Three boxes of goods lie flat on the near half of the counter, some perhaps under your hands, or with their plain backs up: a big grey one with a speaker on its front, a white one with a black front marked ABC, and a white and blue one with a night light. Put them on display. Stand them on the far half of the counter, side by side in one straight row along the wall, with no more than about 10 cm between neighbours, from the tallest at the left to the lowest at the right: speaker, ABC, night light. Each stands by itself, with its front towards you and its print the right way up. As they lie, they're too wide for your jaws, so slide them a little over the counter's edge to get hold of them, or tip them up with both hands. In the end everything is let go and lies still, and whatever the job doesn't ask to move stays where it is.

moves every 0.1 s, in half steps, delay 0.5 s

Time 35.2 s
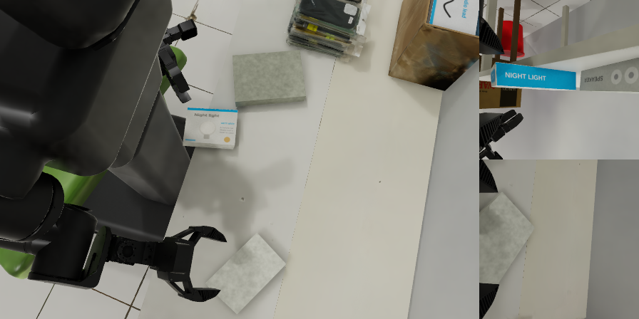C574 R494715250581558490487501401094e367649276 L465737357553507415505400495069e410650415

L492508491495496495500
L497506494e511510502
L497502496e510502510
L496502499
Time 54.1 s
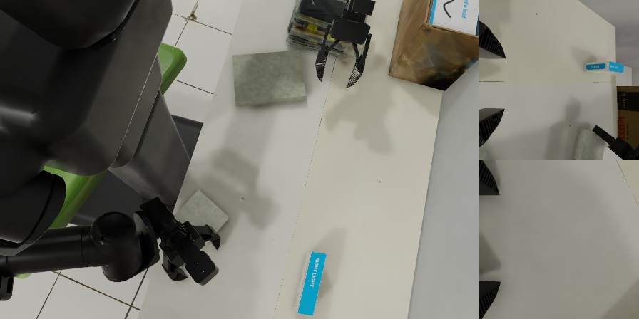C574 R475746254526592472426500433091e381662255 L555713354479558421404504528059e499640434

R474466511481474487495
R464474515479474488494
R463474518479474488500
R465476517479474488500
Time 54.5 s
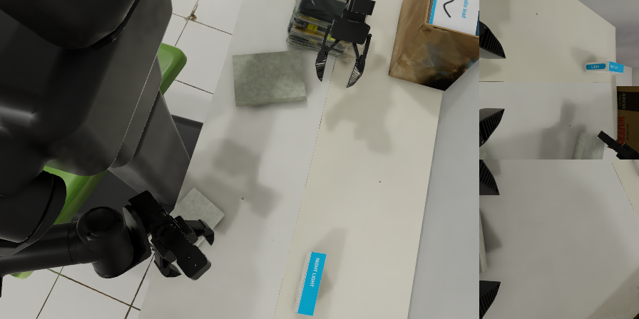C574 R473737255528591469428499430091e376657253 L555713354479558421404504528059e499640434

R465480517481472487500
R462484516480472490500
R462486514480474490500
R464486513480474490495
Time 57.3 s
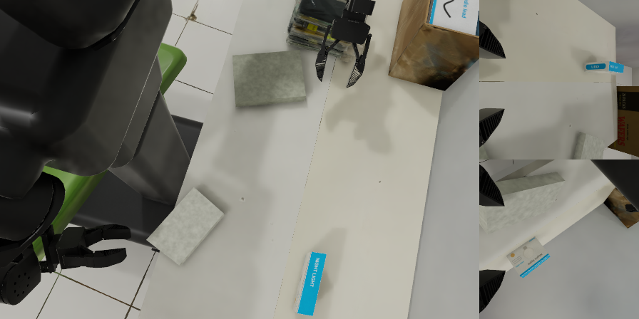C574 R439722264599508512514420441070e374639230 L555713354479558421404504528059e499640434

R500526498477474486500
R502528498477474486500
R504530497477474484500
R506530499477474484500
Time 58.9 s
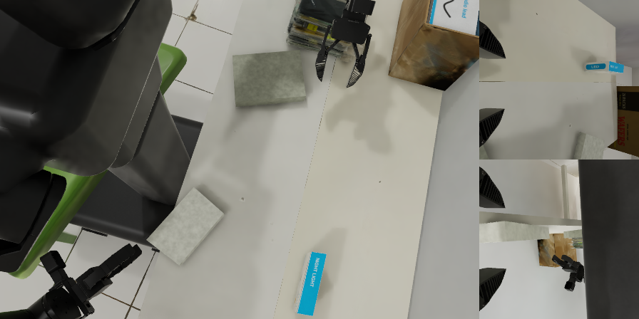C574 R439739263576499565503400496068e389655228 L555713354479558421404504528059e499640434

hold
hold
hold
hold
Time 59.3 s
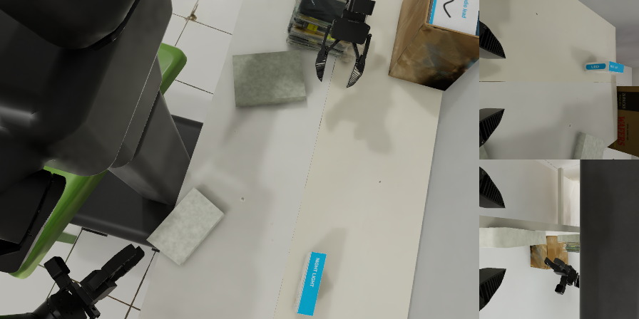C574 R440741263573500568500400500068e391656228 L555713354479558421404504528059e499640434

hold
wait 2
R505500505
R510500510
R523500522500500500491
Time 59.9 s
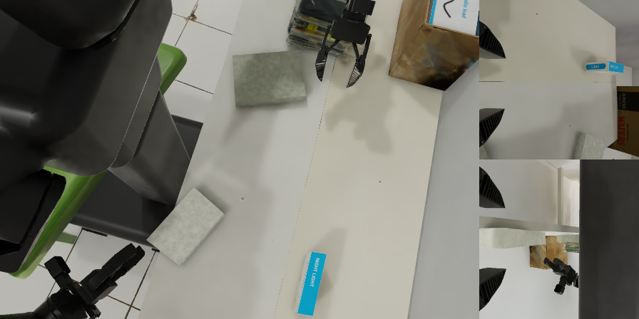C574 R440741264573500569500400500068e391656228 L555713354479558421404504528059e499640434

R532500528500500500491
R537498531502500500486
R538498529502502500490
R531498522502502500491
R522496516500500500495
R511498506500500500460
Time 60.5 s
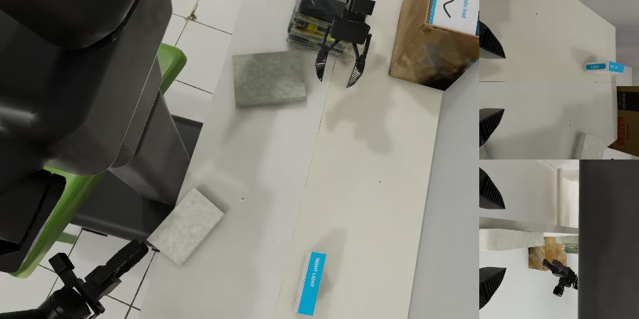C574 R444741267572501569500400501062e391656228 L555713354479558421404504528059e499640434

R504498499500500500460
R500500498500500500460
R502500498500500500475
R502500498500500500479
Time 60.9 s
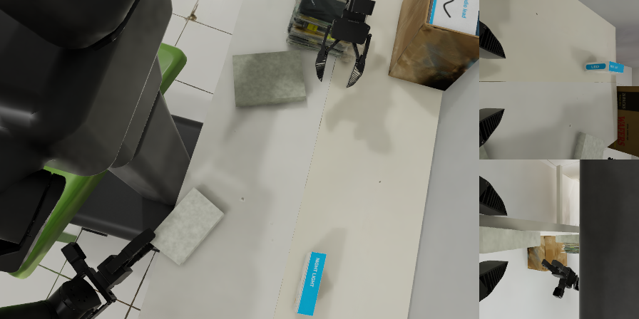C574 R449741272573500569500400500052e392657229 L555713354479558421404504528059e499640434

R500500498500500500479
R500500500500500500479
R500484500
R500470500
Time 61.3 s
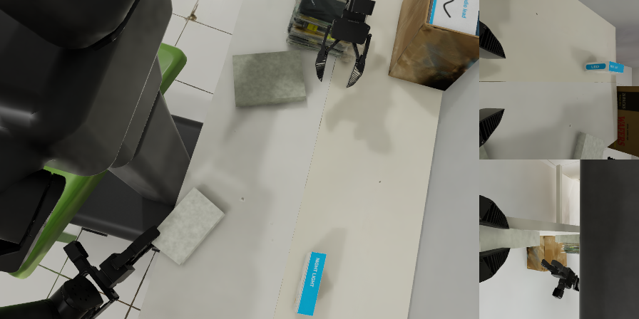C574 R450741273573500569500400500022e391657229 L555713354479558421404504528059e499640434

R504446499501500504490
R511428502502500508490
R528414507506500519490
R542410514508500529490
R554408518508496531490
R561412521507496533490
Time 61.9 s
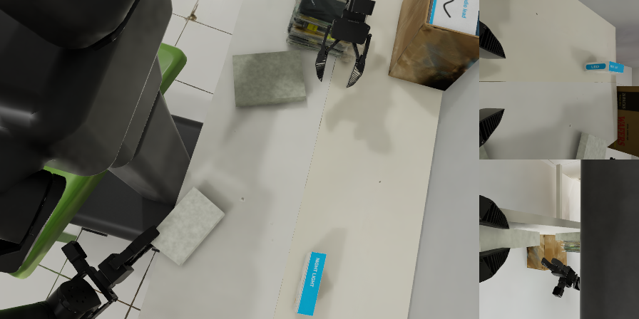C574 R450736272573502569502400500022e390650224 L555713354479558421404504528059e499640434

R573420520505496534490
R576426524503496534490
R572440523500496529490
R563452522499496525490
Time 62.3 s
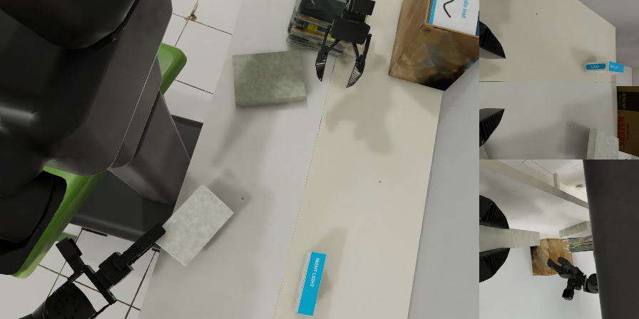C574 R457722273572512568519402498022e390635213 L555713354479558421404504528059e499640434

R558460517496498523490
R564464516494500522490
R567468517494500522490
R567468517494500520490
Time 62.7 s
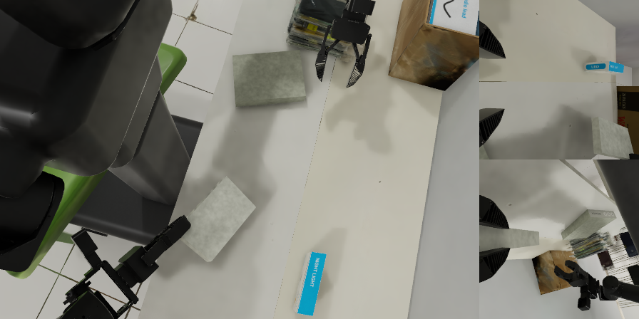C574 R472708275566529569543410497022e404618200 L555713354479558421404504528059e499640434

R570470515491502518490
R572472514490504520490
R568474515491504518490
R567478517489504518490
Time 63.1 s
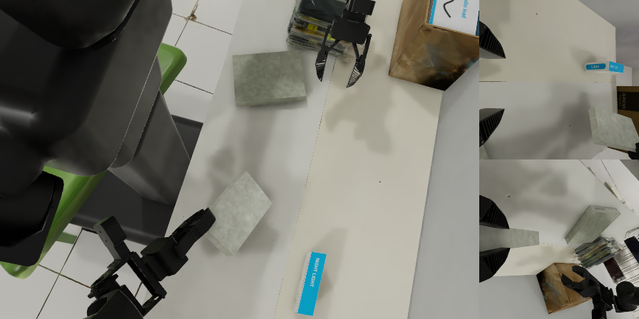C574 R486701278558546567562421500022e417608195 L555713354479558421404504528059e499640434

R565486520486504521490
R554486518489502516490
R556488517487504517490
R566494514482510522490
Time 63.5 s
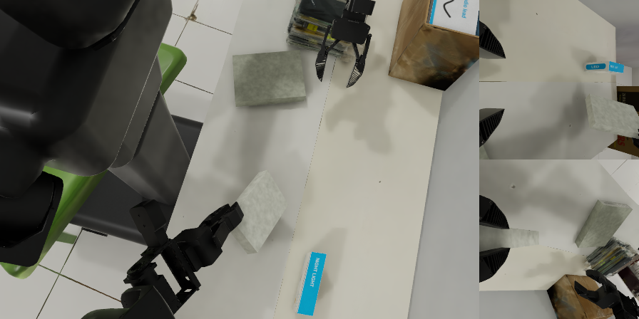C574 R498698279553558562572431503022e421607195 L555713354479558421404504528059e499640434

R554490516486504513490
R554494516486506513490
R563504510482514522490
R549496513488506511490
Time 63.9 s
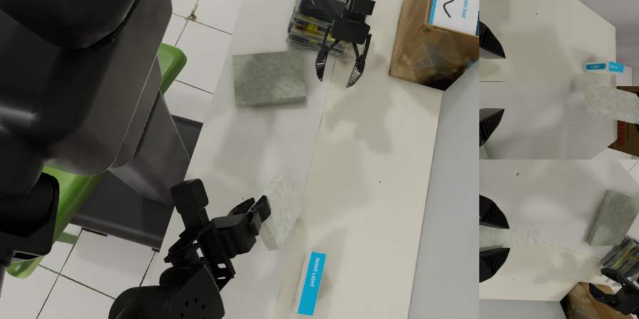C574 R512696282544573553584445504022e443598197 L555713354479558421404504528059e499640434

R547498511488508513490
R550510506480516522490
R571504517478516521490
R564508514480516520490
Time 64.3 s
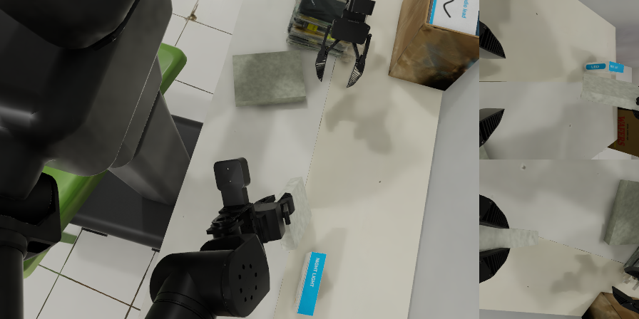C574 R524696284536584540591459504022e461593203 L555713354479558421404504528059e499640434

R559512511480518520490
R555514510478520521490
R549518511480522520490
R540516508483520518490e547528574
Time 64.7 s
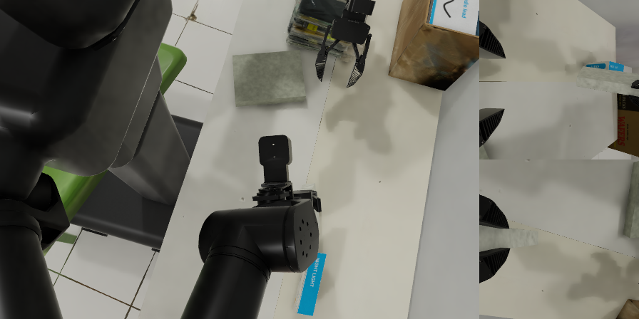C574 R532697285529592528595470500022e475590213 L555713354479558421404504528059e499640434

R527512505488514513490e530528547
R522512506492512510490
R519514504490512510490
R515512503492510510490
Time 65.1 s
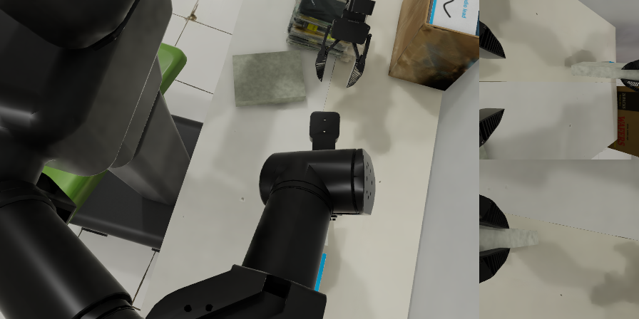C574 R542700286516598510598485491022e490589230 L555713354479558421404504528059e499640434

R513510502493510507490
R510510498493508505490e510528520
R507510503493506507490e511532522
R505512507496508509490
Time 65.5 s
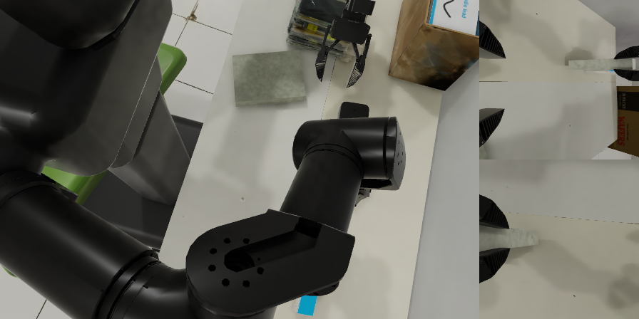C574 R548703287506600498598494480022e498594243 L555713354479558421404504528059e499640434

R511508506495508507490
R508504498494506503490
R502502498
Re499510496
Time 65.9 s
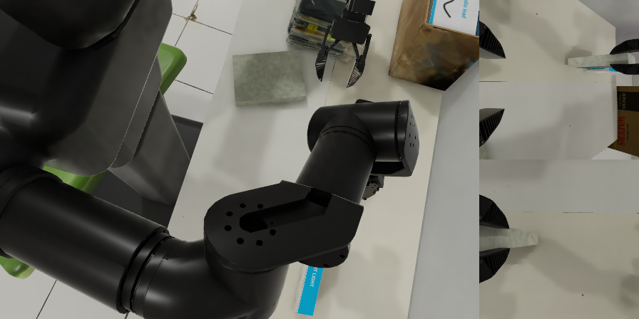C574 R550704287501600493597497475022e500597249 L555713354479558421404504528059e499640434

Re499508494
R496502503
hold
hold
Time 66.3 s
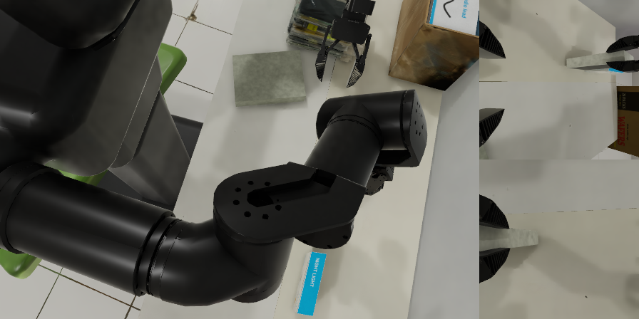C574 R552706288497599490596500471022e502600254 L555713354479558421404504528059e499640434

hold
hold
R500504500
R500508500
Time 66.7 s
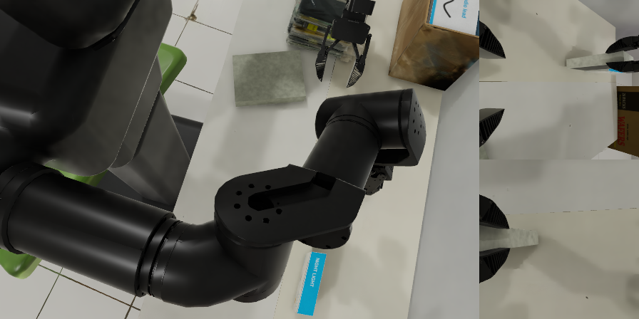C574 R552706288497599490596500471022e502601254 L555713354479558421404504528059e499640434

R500512500
R500516502e498526490
R500518502e498530490
R495514505504500501490
R498508502
R502506498
